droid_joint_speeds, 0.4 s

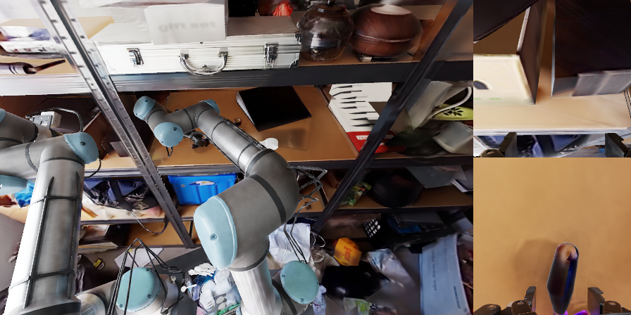R joints 123 -71 77 -97 -126 88, 541 74 19, 33 -48 -81, 82 57 0, 55. L joints 108 -114 107 -110 -100 -163, 380 464 120, 48 -3 -88, -3 -100 2, 88. Camera -129 -66 637, 67 -1 -74, -3 -100 -2

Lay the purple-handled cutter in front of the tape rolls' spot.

[0.00, 0.00, 0.00, -0.01, 0.00, 0.00, 1.00, 0.00, 0.00, 0.00, 0.00, 0.00, 0.00, 0.00]
